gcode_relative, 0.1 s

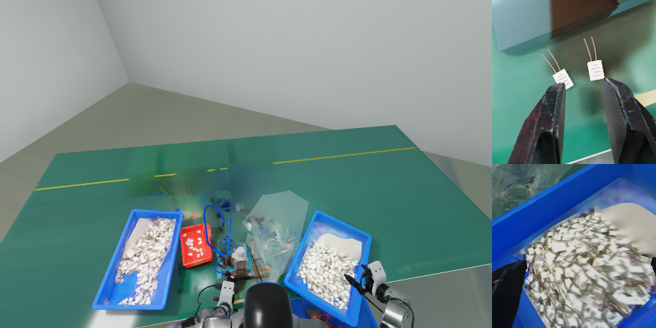R 205 -366 217, 72 37 -59, 39 -91 -9, 82. L 147 121 30, 56 -11 -82, -15 -99 3, 22. Camera -49 69 1094, 67 -1 -74, 1 -100 2

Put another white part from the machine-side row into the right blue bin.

T2 G91 G1 X0.4 Y1.1 Z-0.1 A0.2 B0.5 C1.1 S21.9
